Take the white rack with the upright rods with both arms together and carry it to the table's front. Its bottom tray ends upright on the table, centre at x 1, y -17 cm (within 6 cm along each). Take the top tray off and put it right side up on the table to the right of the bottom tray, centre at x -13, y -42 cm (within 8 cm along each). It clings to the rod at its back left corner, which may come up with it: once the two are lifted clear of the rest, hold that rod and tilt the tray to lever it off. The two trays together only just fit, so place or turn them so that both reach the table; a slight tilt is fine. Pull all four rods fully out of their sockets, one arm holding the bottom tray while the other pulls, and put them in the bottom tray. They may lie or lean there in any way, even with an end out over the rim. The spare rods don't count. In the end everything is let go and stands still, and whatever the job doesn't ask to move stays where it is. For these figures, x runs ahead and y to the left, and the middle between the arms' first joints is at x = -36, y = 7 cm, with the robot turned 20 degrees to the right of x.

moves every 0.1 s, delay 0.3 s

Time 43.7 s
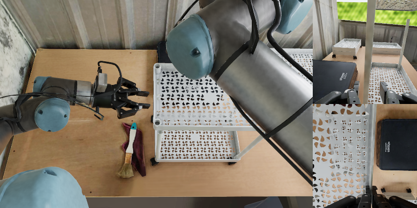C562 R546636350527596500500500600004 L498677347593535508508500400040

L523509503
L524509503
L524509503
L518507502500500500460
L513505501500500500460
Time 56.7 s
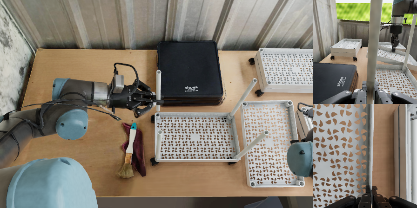C562 R623705311500600498600500500004 L508680349594534508508501400013

R500498501
R500498501
R500498501
R500498502
R500498501
R500498501
hold
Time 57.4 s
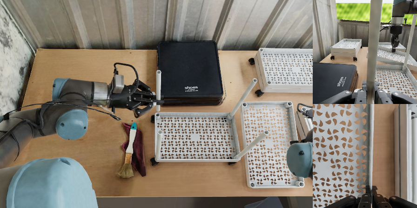C562 R623705311500600498600500500004 L508680349594534508508501400013

hold
R500505501 L504502497499501507490
R500511501 L508504494499501513490
R500515501 L510505492498501517490
R500520500 L512505491498501521490
R500522499 L513506489498501523490
R500521499 L513505490498501522490
R500521499 L513505490498501523490
R500521499 L513505490498501523490
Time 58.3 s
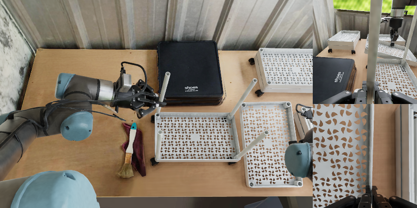C562 R623708312500600499600500500004 L511682347589546507507501400013

R500516498 L513505490498501524490
R500512498 L512506490498501524490
R500507498 L512506490499501525490
R500504499 L512507490499501525490
R500503499500500500522 L513508490499501527490
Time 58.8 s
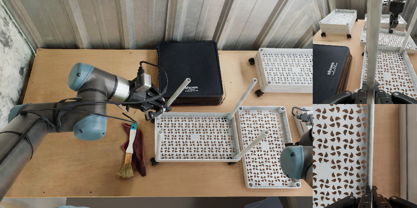C562 R623713312500600499600500500004 L515684343575566504506499400013

R500502499500500500522 L513509489499501529490
R500502499500500500522 L510507491499501524490
R500500499499500500522 L510507491499501524490
R500499499499500500514 L510508491499502524490
R500493499 L510511491498502526490
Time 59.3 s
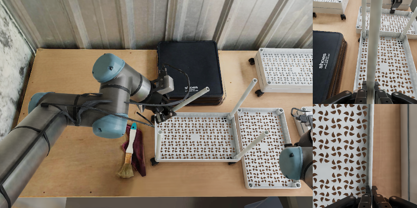C562 R623715312500600499600500500008 L518687340554584502504499400013

R500487500 L510512490498502527490
R500485500 L508511492499502524490
R500482501502499500500 L508512492499502524490
R499480503504498501500 L507512492499502525490
R499482503504498501500 L506511493499502522490
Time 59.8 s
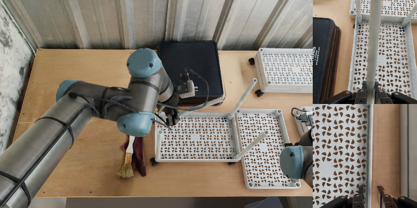C562 R623713312500600498600500500026 L521690337530595499503498400013

R498481506508497502500 L506512492499502524490
R497481508511496502500 L507513492499502524490
R497483509512496502500 L506512493499502522490
R496484511515495503500 L506513493500503523490
R495485513519494503500 L506514493500503523490
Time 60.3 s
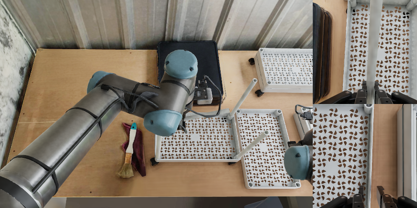C562 R623708313499600502600501502026 L523694335506600498502498400013

R495487513519494503500 L505513494500503521490
R494487515521493504500 L505515494500502520490
R493487516523492504500 L505516495499502518490
R494489514520493504500 L504514496499501515490
R494488515522492504500 L504515497499501512490
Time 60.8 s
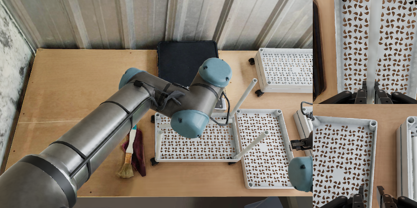C562 R622703316496598518600503508026 L524699333482598497499497400013

R493488516523491504500 L503516497500501511490
R494489514520492504500 L503514497500501508490
R493489515521491504500 L502515498500501506490
R492488515521491504500 L502517499500501504490
R492489513518491504500 L501516499
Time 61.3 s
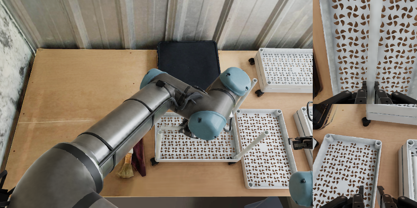C562 R620699321489591540598504517026 L525703332467594497499496400013

R491489514518490504500 L501512500
R490488514517489504500 L501508500
R491490513515490504500 L500505499
R490489513514489504500 L500503499500500501514
R489489513513488504500 L500502499500500501514
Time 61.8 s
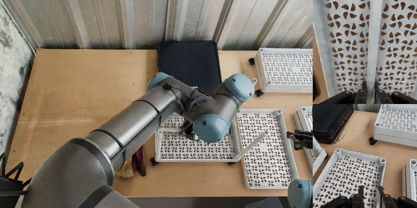C562 R617695326481581556596504527026 L526708331463593497498496400013

R487488513512487504500 L500501499500500500514
R488488513511487504500 L500501499500500500514
R489488512509488503500 L500499499500500500508
R490489511508489503500 L500497499
R489489511506487503518 L501491500
